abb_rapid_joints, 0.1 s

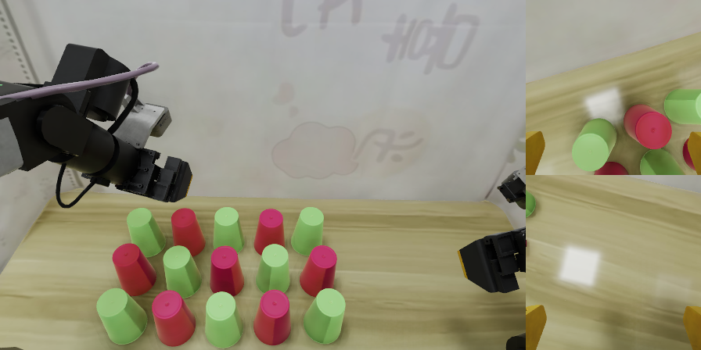R joints 13 27 44 -72 1 1, 134 -281 172, 56 12 -82, 21 -98 0, 91. L joints -20 69 56 -43 1 1, 291 205 168, 51 -20 -84, -35 -94 1, 93. Camera -84 56 544, 70 -6 -71, -6 -100 2
T_ROB_R: MoveAbsJ [13.2,26.8,43.7,-72.4,0.9,0.8], vmax, fine, tool0;
T_ROB_R: g_MoveTo 90.7;
T_ROB_L: MoveAbsJ [-19.6,69.2,55.7,-43.4,1.5,0.7], vmax, fine, tool0;
T_ROB_L: g_MoveTo 93.0;

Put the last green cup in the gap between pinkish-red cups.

T_ROB_L: MoveAbsJ [-18.7,68.2,55.8,-43.7,0.5,0.6], vmax, fine, tool0;
T_ROB_L: g_MoveTo 93.9;
